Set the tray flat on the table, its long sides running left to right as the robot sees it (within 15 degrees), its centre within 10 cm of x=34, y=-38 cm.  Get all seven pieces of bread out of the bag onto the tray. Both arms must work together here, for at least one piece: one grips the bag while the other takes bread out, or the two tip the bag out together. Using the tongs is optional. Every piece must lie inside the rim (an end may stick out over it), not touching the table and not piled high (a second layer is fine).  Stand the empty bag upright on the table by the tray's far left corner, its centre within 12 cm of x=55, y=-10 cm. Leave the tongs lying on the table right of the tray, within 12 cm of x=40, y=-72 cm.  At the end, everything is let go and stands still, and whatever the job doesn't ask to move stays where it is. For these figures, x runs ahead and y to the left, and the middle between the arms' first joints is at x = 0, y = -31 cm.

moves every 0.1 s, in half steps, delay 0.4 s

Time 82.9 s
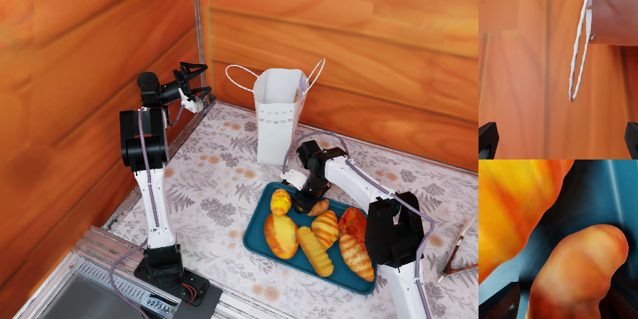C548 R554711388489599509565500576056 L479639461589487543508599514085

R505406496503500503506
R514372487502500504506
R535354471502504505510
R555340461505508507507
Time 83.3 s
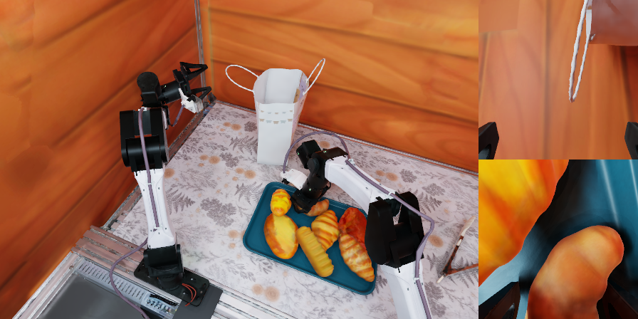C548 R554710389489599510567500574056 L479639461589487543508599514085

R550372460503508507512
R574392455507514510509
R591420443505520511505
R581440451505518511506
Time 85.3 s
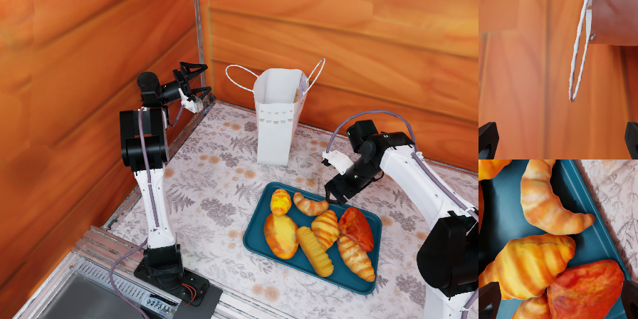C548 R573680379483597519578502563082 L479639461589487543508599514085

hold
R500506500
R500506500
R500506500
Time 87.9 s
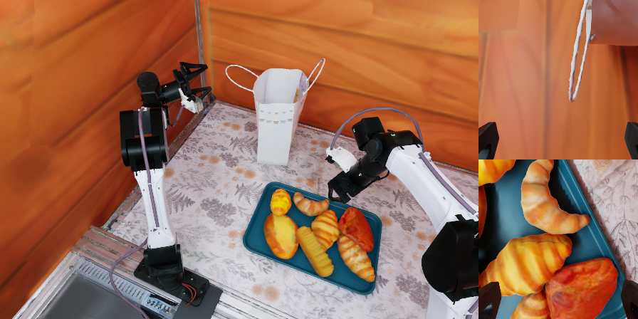C548 R574676379481596522578501562082 L479639461589487543508599514085

done
